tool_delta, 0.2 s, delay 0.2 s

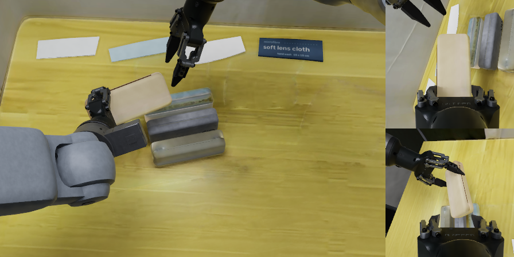R -41 779 464, -36 86 -35, -20 30 93, 66. L -154 850 423, 2 72 69, 32 65 -69, 68. Camera 1005, 0 91 41, 100 0 0

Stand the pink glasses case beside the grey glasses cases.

R500500500500500500501 L528504501521504512460
